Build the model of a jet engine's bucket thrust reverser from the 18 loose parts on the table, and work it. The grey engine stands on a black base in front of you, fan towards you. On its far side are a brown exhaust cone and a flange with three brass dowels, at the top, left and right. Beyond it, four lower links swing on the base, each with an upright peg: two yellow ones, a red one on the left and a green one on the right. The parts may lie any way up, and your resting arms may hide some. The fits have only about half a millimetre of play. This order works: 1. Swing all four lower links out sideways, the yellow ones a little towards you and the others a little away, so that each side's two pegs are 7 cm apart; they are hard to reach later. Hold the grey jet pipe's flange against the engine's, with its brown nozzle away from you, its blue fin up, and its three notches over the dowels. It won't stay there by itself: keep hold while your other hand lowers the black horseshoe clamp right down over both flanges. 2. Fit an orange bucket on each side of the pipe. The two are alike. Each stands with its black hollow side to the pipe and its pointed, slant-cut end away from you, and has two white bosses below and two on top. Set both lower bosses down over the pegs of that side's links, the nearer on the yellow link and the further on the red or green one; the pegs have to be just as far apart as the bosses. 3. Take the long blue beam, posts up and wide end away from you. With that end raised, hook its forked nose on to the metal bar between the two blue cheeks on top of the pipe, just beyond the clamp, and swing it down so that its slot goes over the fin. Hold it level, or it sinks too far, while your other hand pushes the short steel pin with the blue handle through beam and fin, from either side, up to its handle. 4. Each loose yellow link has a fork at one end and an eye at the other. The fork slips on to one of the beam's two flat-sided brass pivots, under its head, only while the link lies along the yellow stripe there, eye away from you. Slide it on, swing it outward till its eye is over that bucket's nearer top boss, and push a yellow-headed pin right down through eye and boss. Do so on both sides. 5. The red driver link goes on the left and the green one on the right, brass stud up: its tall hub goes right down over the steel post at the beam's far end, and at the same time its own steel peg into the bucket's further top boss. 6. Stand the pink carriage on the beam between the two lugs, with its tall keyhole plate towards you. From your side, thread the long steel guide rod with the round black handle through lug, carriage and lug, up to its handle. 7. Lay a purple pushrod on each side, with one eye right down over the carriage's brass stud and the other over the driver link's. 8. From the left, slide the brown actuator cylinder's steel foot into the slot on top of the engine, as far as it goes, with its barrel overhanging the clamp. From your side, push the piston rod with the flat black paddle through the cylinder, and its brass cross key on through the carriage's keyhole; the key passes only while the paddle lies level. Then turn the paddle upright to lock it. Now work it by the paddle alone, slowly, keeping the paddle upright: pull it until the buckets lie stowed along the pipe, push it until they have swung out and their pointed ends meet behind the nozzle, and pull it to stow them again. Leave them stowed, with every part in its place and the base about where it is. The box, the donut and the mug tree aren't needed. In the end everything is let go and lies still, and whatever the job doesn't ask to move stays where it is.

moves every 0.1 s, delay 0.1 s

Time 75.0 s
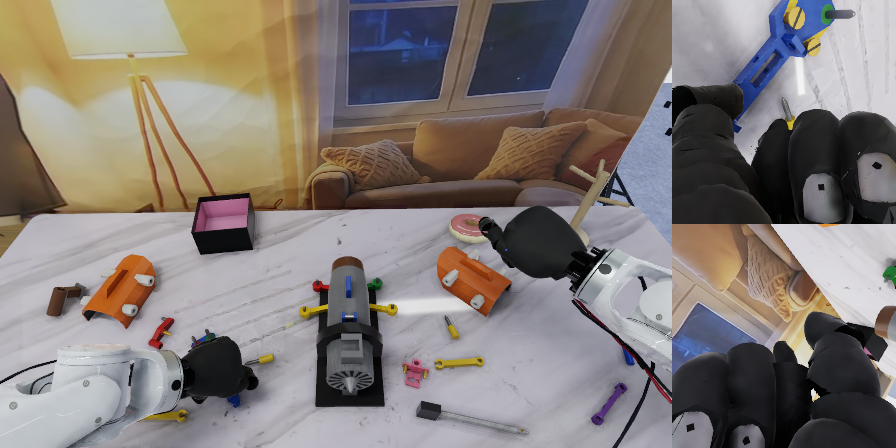C546 R566617355483579559529562427023e621556245 L451664319485597521580500560033e381584239

R530507494499515507500
R535509492499518508500
R532510491499517509500
R531511491499516509500
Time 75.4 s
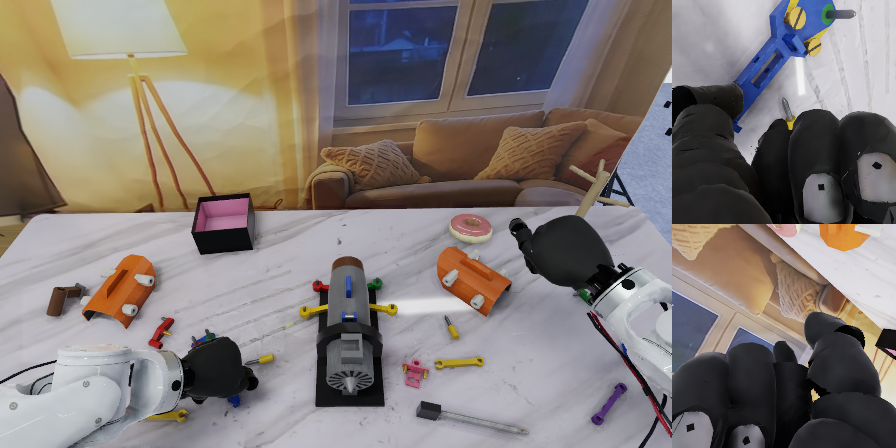C546 R578618353487577563506563423023e623557241 L451664319484597521580500560033e381584239

R532511492499516509500
R530512491499516509500
R528512491499516509500
R524511492499515511500
